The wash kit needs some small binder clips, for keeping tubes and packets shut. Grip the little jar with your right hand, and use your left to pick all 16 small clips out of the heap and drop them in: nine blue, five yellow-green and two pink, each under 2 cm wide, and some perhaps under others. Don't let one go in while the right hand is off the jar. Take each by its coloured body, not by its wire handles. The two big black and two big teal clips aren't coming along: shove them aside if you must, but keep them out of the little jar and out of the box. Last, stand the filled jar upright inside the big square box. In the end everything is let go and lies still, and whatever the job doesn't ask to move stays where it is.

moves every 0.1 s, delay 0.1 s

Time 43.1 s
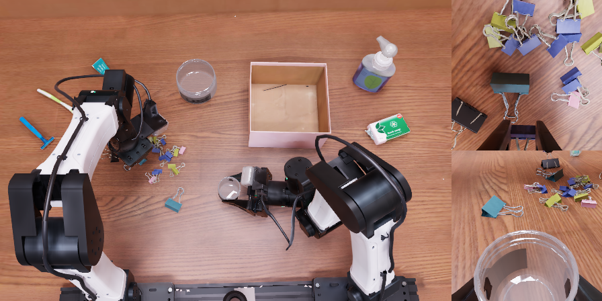C571 R501721301406531514515500599050 L446715319501600498571498429018

L500499502
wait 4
L510497497499496497500
L521495493499492494500
L538491487498487490500
L550490482497483487500
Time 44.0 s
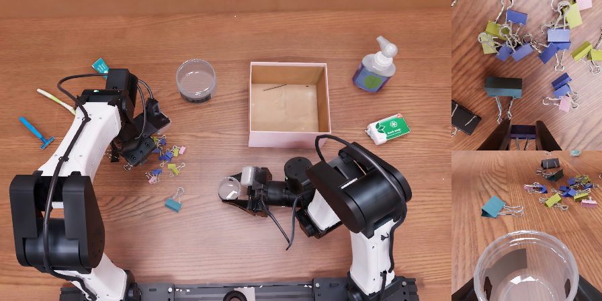C571 R501721301406531514515500599050 L452713319505600499574496433018

L561492475494480485500
L567495468491478483500
L570499464488476483500
L570500464487474483500
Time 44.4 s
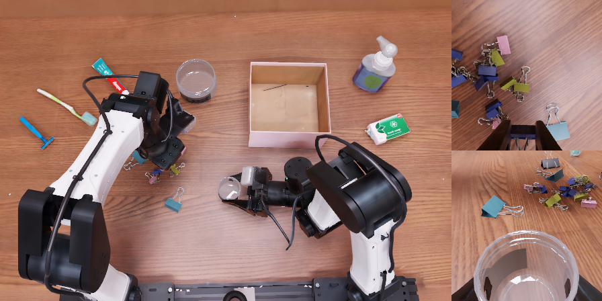C571 R501721301406531514515500599050 L474709311521598498582482445018

L566503468486474484500
L561505470485475485500
L548509475484478487500
L537511478485480489500
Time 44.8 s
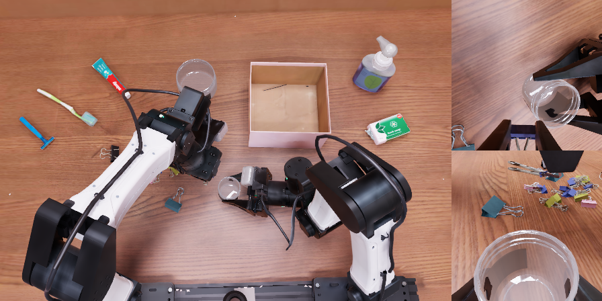C571 R501721301406531514515500599050 L496708304538593497586464464018

L519514484488485493500
L506518487490491497500
L499516490493495500500
L498514492495497501500
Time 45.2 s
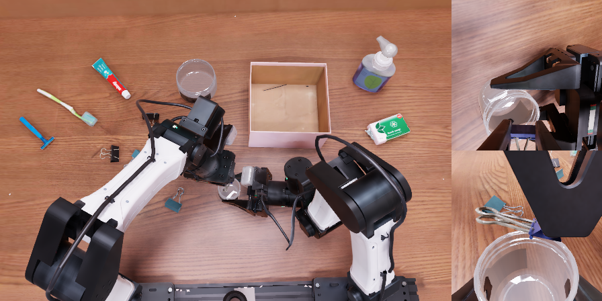C571 R501721301406531514515500599050 L502710301545589496587456477018

L497513492495499502500
L496512492496500502500
L496512493496500502500
L497512493496500502500
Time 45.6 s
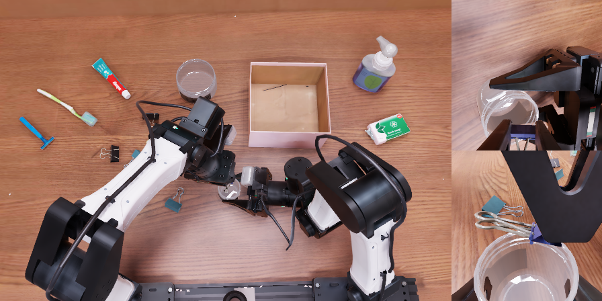C571 R501721301406531514515500599050 L502710301545589496587456478018

L497511494496500501500
L498509496497500501500
L499507497
L499504500
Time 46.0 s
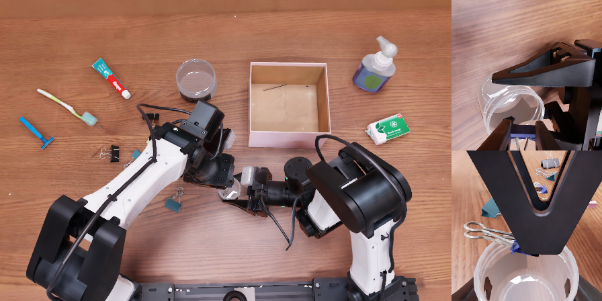C571 R501721301406531514515500599050 L501712299544590493587456480018

hold
hold
hold
hold
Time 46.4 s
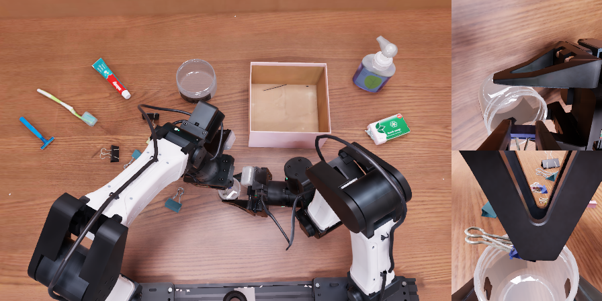C571 R501721301406531514515500599050 L501713299543590493587456480018

hold
L500500500500500500514
L500500500500500500507
hold
hold
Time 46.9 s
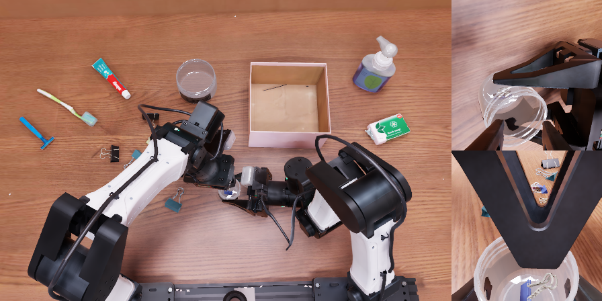C571 R501721301406531514515500599050 L501713299543590493587456480025

hold
hold
hold
L484494504500497506500
L469489508499494511500
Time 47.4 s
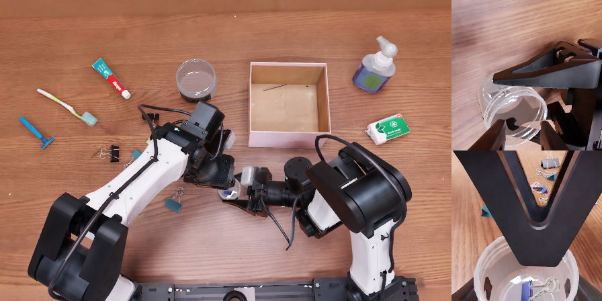C571 R501721301406531514515500599050 L501713299543590492588456480025

L444482517501491518500
L429474530506489521500
L418475535509489523500
L413477534510491525500
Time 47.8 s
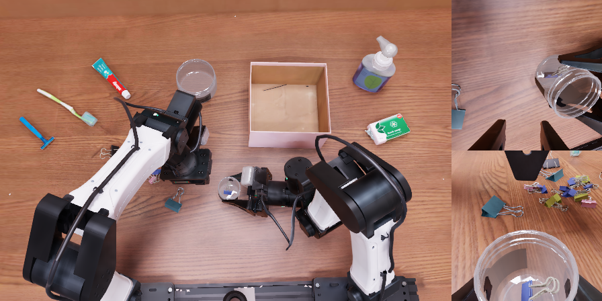C571 R501721301406531514515500599050 L480709302526596490596474497025

L423482529510493524500
L434487525509494523500
L458505516507498517500
L476522510505500511500
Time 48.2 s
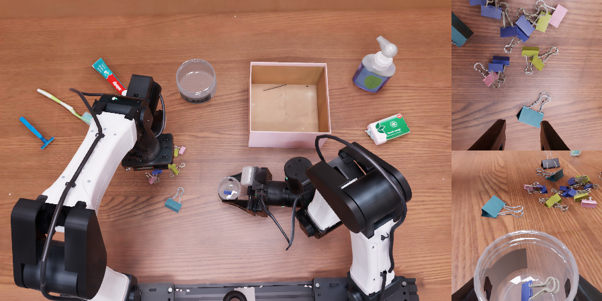C571 R501721301406531514515500599050 L461707308508600497600493506025

L487527503502501507500
L490526495498501506500
L491513498499501505500
L492504500500501504500
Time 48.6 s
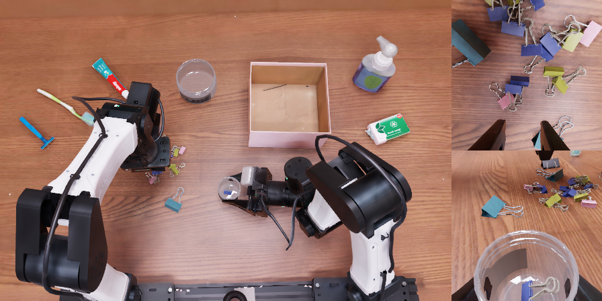C571 R501721301406531514515500599050 L459716309504600498600496505025

L493500500501501503500
L494500500501501503500
L494500500500501503500
L494499501501501503500
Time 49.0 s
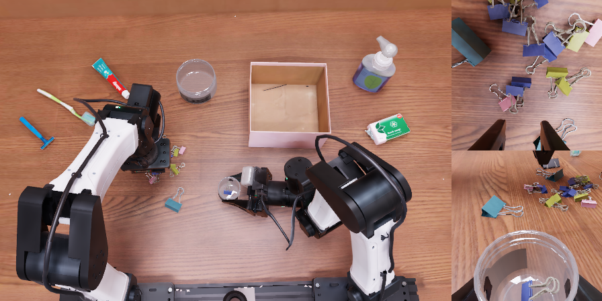C571 R501721301406531514515500599050 L459716309504600498600496505025

L494499501
L496499501
L497499501
L499499500
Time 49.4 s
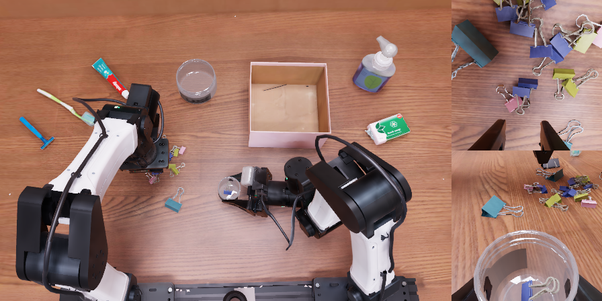C571 R501721301406531514515500599050 L457716309501600499600499504025

hold
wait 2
L500509501500511500500
L499519501500522500500
L499526499499519500500
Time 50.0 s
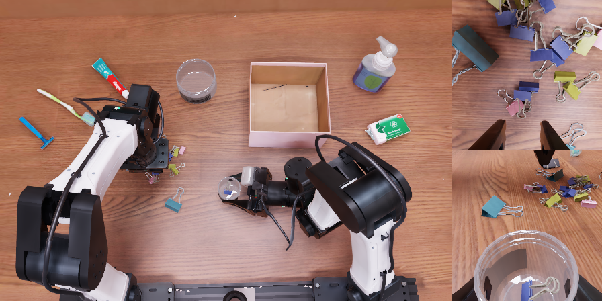C571 R501721301406531514515500599050 L457718311502600502600499496025

L498531496497513500500
L499527495496506500500
L500522495496503500500
L501514497497502500500
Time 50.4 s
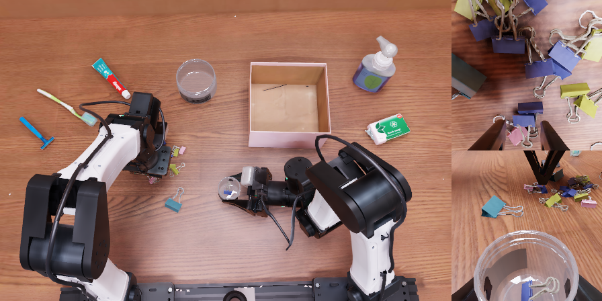C571 R501721301406531514515500599050 L456726310501600500599499486025

L501510497
L501507497
L501506497
L501506497498500500495
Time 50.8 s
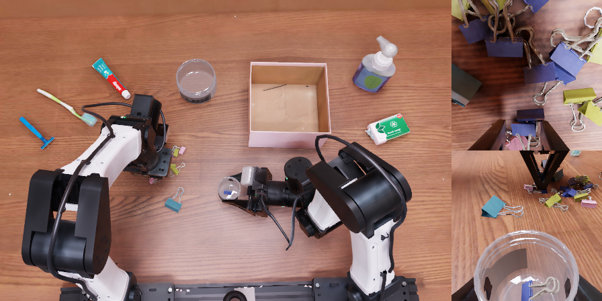C571 R501721301406531514515500599050 L456727310501600500599499485025

L501506498498500500495
L501505497498500500490
L501504498498500500490
L501502499499500500493
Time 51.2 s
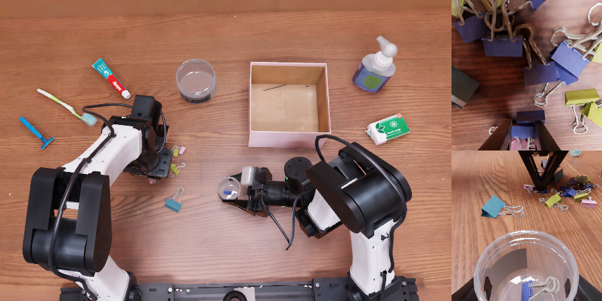C571 R501721301406531514515500599050 L456728310501600499599499485016

L501502499499500500495
L500502499499500500495
L501495505499500500505
L502488511
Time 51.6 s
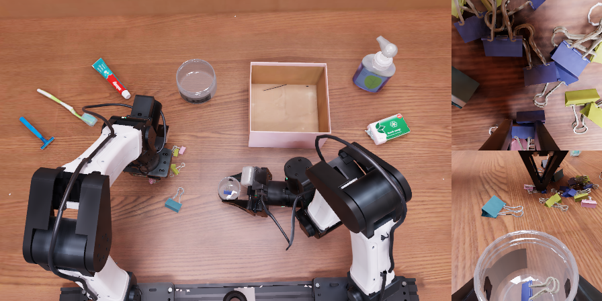C571 R501721301406531514515500599050 L456728310501600499599499485016

L503479513
L503470512503500499500
L505465508505500499500
L508462503506500499500
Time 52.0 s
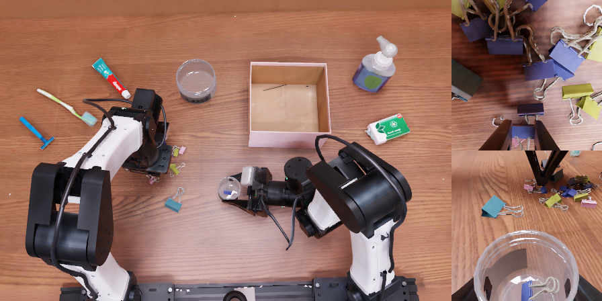C571 R501721301406531514515500599050 L456724310500600493599499485016

L510464503508500499500
L510469503508499499500
L507477505507498499500
L505482506506498499500
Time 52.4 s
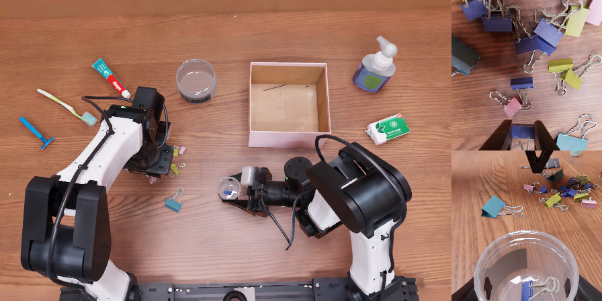C571 R501721301406531514515500599050 L458719308500600494599499484016

L504484507506498499500
L504484506506499499500
L504484507506499499500
L503486506505499499500
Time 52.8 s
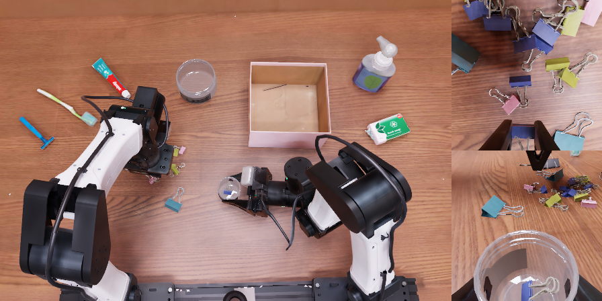C571 R501721301406531514515500599050 L458717308501600497599499485016

L502491505503499499500
L501496503
L501498501
hold
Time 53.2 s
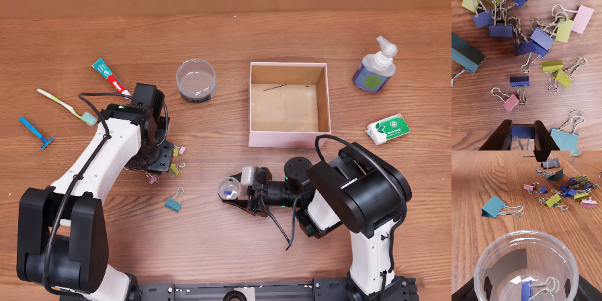C571 R501721301406531514515500599050 L459715309501600499599499486016

hold
L511496498499490496500
L521493494498480492500
L538490490496467487500
L551488486494458484500
L563488482490451482500
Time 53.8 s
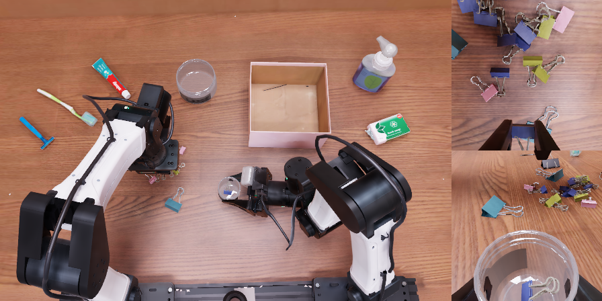C571 R501721301406531514515500599050 L469712306510600499599491509016

L568489480487447480500
L567493479483445481500
L564498479479445481500
L552505479476451484500
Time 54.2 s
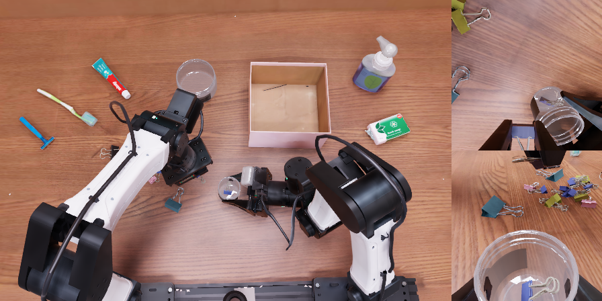C571 R501721301406531514515500599050 L493708302530595500580475554016

L540511479475456486500
L522515484480469491500
L508519486485481496500
L501517489489491499500
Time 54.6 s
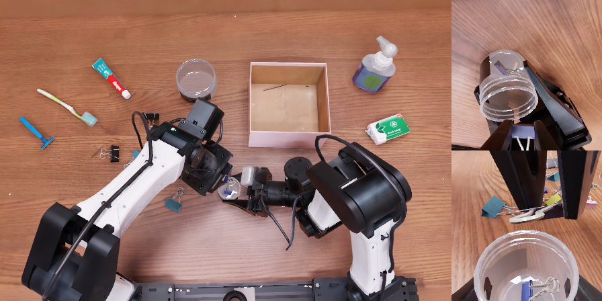C571 R501721301406531514515500599050 L504709299542591498552477582016

L499515490492496500500
L499514491494498500500
L498514491494499500500
L498514491495500501500
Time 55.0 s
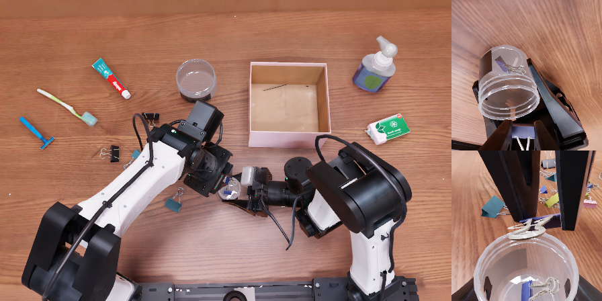C571 R501721301406531514515500599050 L505709299543590498550478584016

L498513492495500501500
L498512494496500501500
L499508496497500500500
L499505498
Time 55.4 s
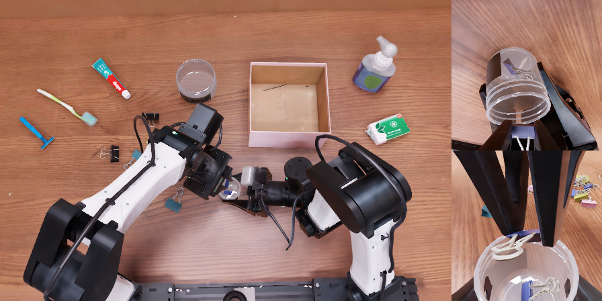C571 R501721301406531514515500599050 L504711296543590494550482585016

hold
hold
hold
hold
L499500500500500500514
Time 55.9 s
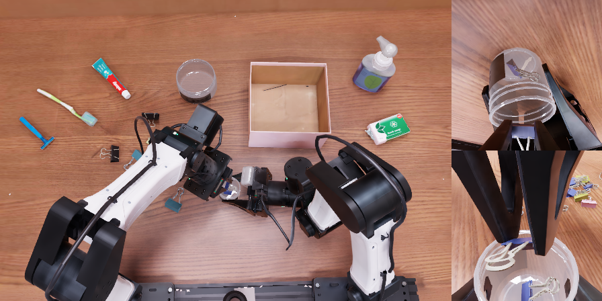C571 R501721301406531514515500599050 L504712296543590494550482585016

L499500500500500501511
L500500500500500500506
hold
hold
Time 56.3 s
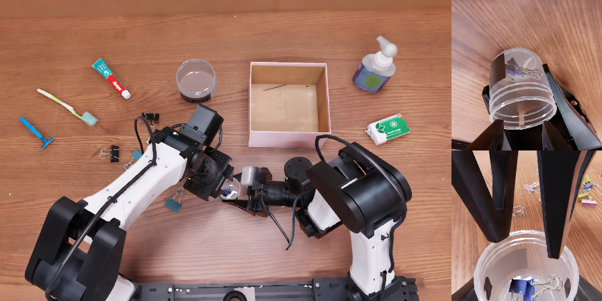C571 R501721301406531514515500599050 L504712296543590494550482585028

hold
L485494505506511505500
L470489510511522510500
L447481523519537514500
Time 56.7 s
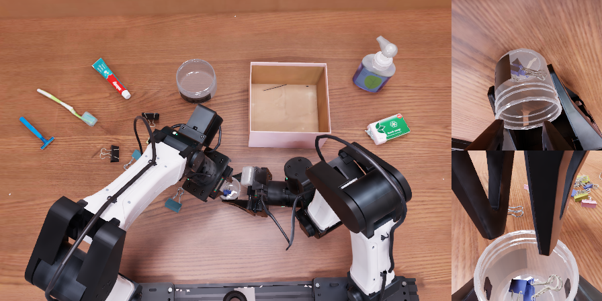C571 R501721301406531514515500599050 L500712294539591489556486582028

L433475537525549516500
L421477541525558518500
L417481541523563521500
L425490535518561521500
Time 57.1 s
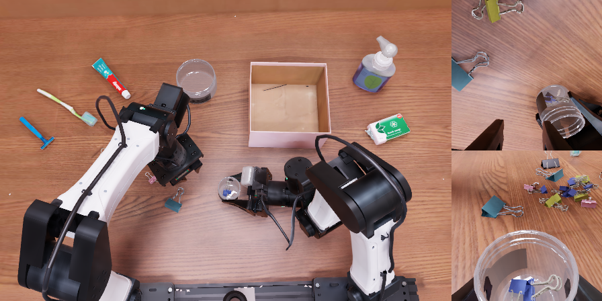C571 R501721301406531514515500599050 L476706304521598494587484547028

L435495528513558521500
L459513518508542516500
L477527511505526511500
L488530504502514507500
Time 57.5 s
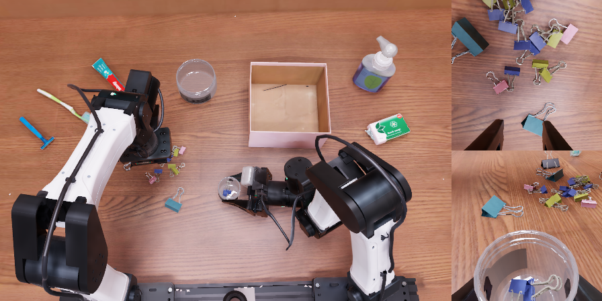C571 R501721301406531514515500599050 L460709312506600501600494504028

L491526497498508505500
L493512499500505503500
L494504501501503503500
L495500501501502503500
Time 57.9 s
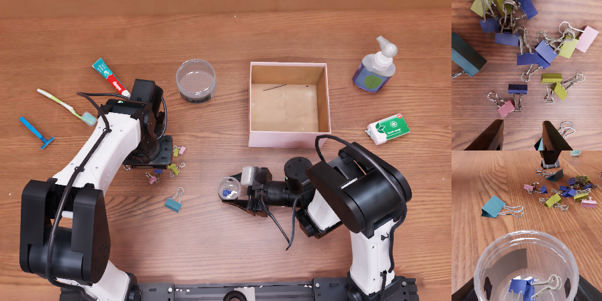C571 R501721301406531514515500599050 L459716311504600498600496499028

L495499502501502503500
L495499502501502502500
L495499502
L496499502
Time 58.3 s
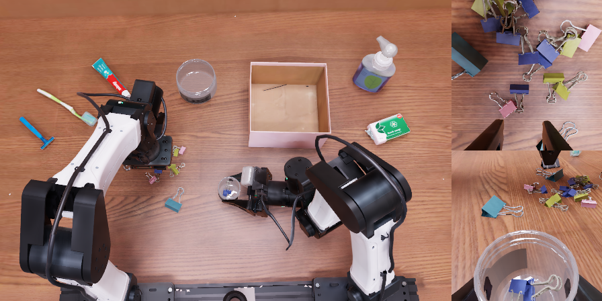C571 R501721301406531514515500599050 L459716311502600498600498498028

L497499502
L498499501
hold
hold
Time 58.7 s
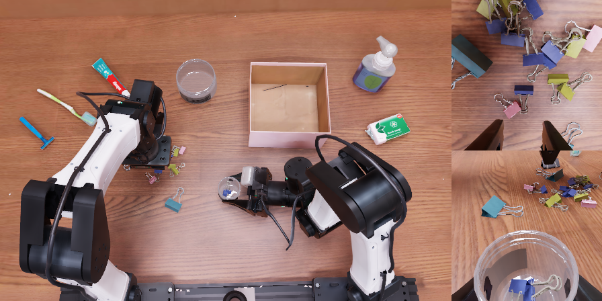C571 R501721301406531514515500599050 L458716311501600498600499497028

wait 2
L499498498500489500500
L498497496500478500500
L496497491500465500500
L495496487500455500500
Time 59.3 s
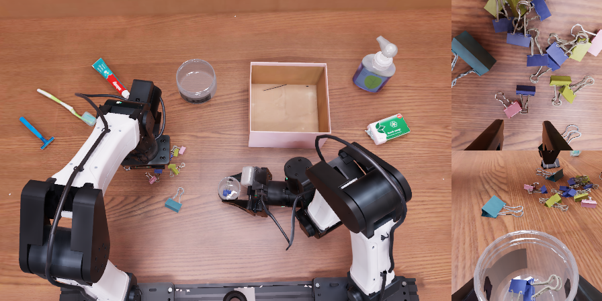C571 R501721301406531514515500599050 L458717310501600497599499511028

L495496486501451500500
L495497488502449500500
L497500491502457500500
L498502495502465500500
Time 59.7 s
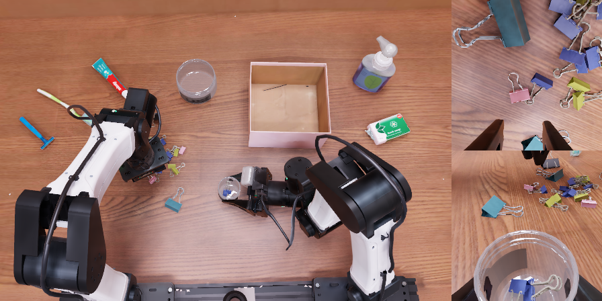C571 R501721301406531514515500599050 L457717305501600498585501553028

L500511497502477500500
L500520498501485500500
L500521497500491500500
L500522496498494500500
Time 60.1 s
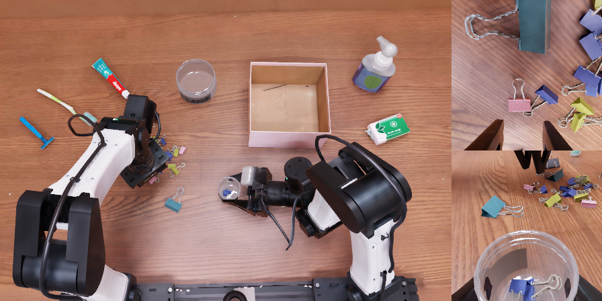C571 R501721301406531514515500599050 L458722306501600502575498566028

L499520494497496500500
L499518494497497500500
L500513495498497500500
L500509496498497500500
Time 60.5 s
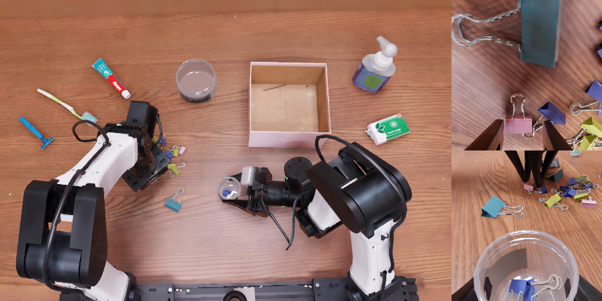C571 R501721301406531514515500599050 L458727305501600501574498567028

L500506496498497500500
L500504496498498500500
L500504496498498500495
L500504496498498500495
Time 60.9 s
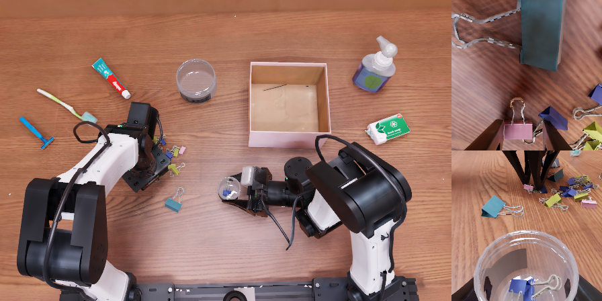C571 R501721301406531514515500599050 L458728305501600501574498567026

L500504496498498500490
L500503497498498500490
L501502498499498500492
L501502498499499500494
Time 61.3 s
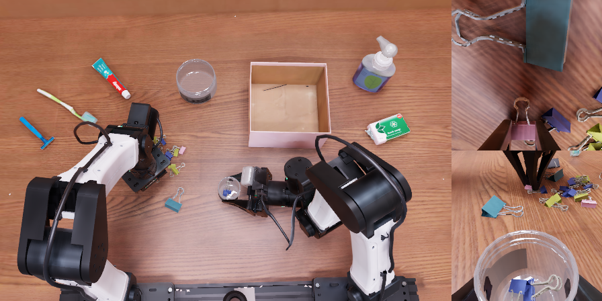C571 R501721301406531514515500599050 L458728305501600501573499568017

L501502498499499500495
L501501498499500500495
L501494504499500500505
L502487511
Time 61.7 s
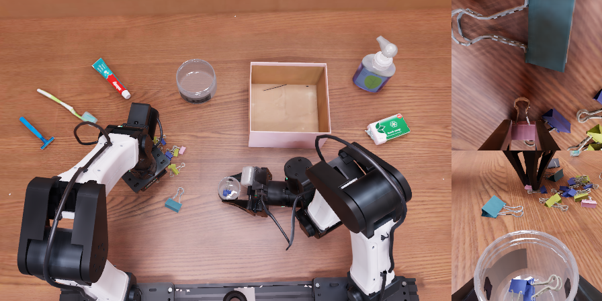C571 R501721301406531514515500599050 L458728305501600500572499569017

L503478513
L504469514503501500500
L506464509505501500500
L509461506506500499500
